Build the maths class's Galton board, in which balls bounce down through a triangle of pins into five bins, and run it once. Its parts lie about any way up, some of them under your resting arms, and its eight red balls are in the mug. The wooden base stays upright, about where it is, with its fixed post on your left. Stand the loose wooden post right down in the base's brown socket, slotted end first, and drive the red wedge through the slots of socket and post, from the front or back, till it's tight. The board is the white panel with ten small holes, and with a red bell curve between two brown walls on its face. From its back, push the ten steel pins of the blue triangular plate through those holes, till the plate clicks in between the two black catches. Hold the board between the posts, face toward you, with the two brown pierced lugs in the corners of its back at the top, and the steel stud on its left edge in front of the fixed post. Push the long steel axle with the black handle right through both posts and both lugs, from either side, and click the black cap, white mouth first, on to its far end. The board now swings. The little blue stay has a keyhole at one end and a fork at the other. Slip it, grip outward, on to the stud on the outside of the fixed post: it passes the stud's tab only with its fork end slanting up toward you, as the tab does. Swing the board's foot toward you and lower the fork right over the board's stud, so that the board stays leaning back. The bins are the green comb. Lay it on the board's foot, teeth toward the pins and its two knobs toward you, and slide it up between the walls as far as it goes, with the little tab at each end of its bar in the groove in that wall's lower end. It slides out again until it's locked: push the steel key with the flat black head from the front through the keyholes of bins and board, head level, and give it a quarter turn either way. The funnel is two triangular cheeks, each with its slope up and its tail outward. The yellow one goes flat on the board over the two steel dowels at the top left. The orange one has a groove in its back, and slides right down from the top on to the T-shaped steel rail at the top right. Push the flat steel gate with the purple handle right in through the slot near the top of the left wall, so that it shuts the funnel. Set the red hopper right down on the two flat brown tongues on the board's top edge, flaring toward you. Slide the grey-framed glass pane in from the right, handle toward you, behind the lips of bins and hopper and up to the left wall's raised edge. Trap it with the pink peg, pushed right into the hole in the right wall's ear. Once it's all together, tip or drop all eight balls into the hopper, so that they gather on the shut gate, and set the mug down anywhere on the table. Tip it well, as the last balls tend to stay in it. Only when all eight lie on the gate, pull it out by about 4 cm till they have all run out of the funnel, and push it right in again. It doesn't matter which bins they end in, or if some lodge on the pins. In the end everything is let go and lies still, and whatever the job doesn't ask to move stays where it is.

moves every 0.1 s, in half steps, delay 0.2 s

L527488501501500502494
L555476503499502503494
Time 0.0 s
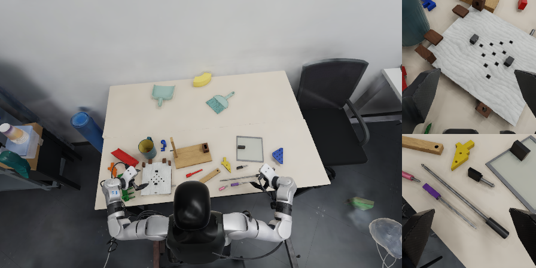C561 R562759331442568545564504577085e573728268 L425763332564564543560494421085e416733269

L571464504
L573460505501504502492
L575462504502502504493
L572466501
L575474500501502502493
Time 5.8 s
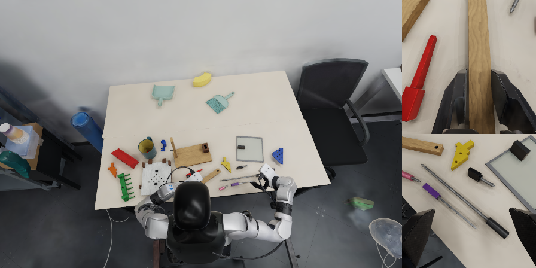C561 R562759331442568545564504577085e572728267 L497776328559571539555501417024e434747290

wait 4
R471490500498500510492 L500482500
R443478501498498519492 L500464500
R423470501498498523495 L504452494
R420468500497498526491 L503456501505498491490
R418466499495498527491 L498462514508492485490
R420466500498498528495 L495464522511488481490
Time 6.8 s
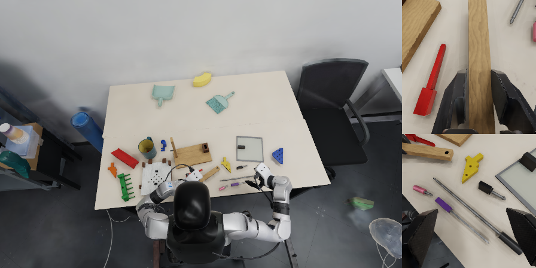C561 R552756331435562543562512577074e572729268 L497769330559570541556502417024e435747291

R418468499497496526491 L496466529515486480490e482496484
R418468499496496529491 L495472531517484479490e481498478
R419470497495496527495 L497478530517484479490
R418472495493496528491 L499478529514486478490
R415472494492496526491 L494480534515484480490
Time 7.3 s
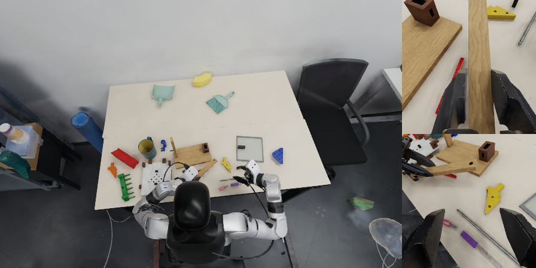C561 R535749332424549542559525577061e570733271 L495763336562556555566501425024e432747287

R418474495492494526495 L491480533515484480490
R419476492491494524491 L492478530518484478490
R416476491492494526491 L494476529520486477490
R418474490493494523495 L495474527519488480490
R418474490493492523491e472524529 L496474520520490482490
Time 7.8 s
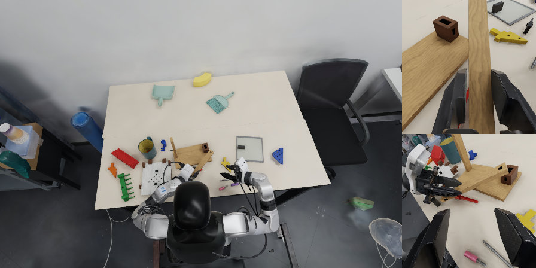C561 R518742333415535541552537577046e565740277 L493760343561540568575499433024e432749282

R418474490493492523491e473518526 L497474512523492483490
R415474489492492526495 L495474509525492484490
R442480490495494518500 L496468502532494483490
R471492490497494508500 L495462494536496483490
R486498489498494501500e512492497 L495458480542502487490
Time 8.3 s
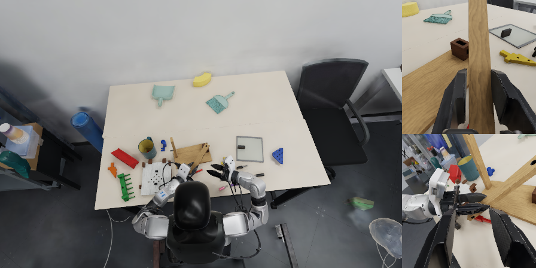C561 R503736333410521539544548576037e559745283 L490755346559521578580501440024e432751276

R489498490499494503500e514490496 L498456472546506489490
R489498492499494503500 L502460466543508493490
R488498493500494504500 L502466466538506495490
R493498494 L502472468531506494490
R497498499 L503484479518506496490
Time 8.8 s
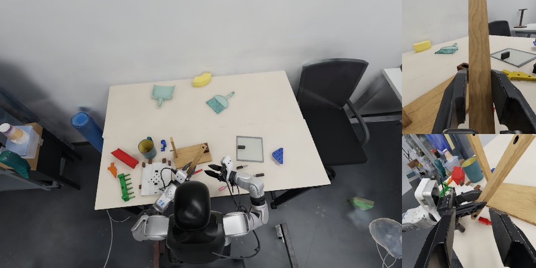C561 R502736332410521537543548577037e559745283 L489747342561492579579515440024e432752269

L502486481514506496490
L502488481512504497490
L501488479514504498490
L500488482514504498490
L500488482514504498490
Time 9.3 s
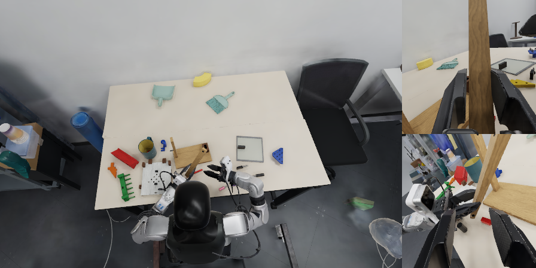C561 R501736332409521536542548577037e559745283 L488744339563481575578522441024e432752267

L500490482512502497490
L502494486507502497490
L503498492
L502500495
L502500495
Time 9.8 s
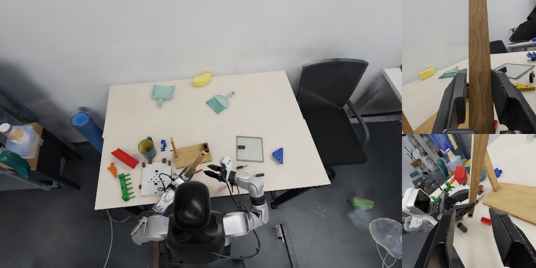C561 R501736332409521536542548577037e559745283 L488742337564475573577527442024e432752266

L502498495
L503498496
L503500496
L503498496
L503498496
hold
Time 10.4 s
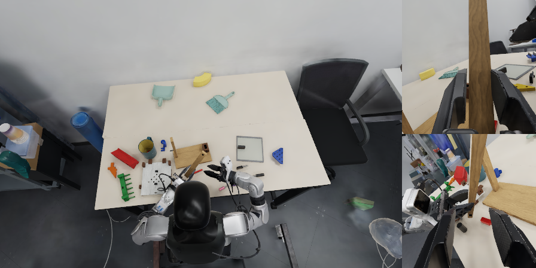C561 R501736332409521536542548577037e559745283 L488743337564475573577526442024e432752266

hold
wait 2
R479506508
R459510517498502501500
R466510516
R469512515497502499493
